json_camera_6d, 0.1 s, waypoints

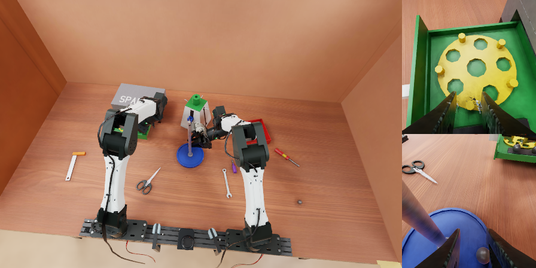R -48 41 1006, -88 36 31, -14 -82 56, 28. L -316 -40 1052, -69 22 69, 30 -78 55, 26. Camera 920, 2 -55 -83
{"right": {"position": [-0.048, 0.041, 1.006], "rotation": [-0.456, -0.450, -0.768, -0.135, -0.818, 0.559], "gripper": 0.028}, "left": {"position": [-0.316, -0.040, 1.052], "rotation": [-0.657, -0.585, -0.475, 0.296, -0.780, 0.551], "gripper": 0.026}}

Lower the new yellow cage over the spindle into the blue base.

{"right": {"position": [-0.053, 0.045, 1.030], "rotation": [-0.454, -0.445, -0.772, -0.138, -0.821, 0.554], "gripper": 0.029}, "left": {"position": [-0.315, -0.040, 1.052], "rotation": [-0.658, -0.575, -0.487, 0.291, -0.790, 0.540], "gripper": 0.025}}
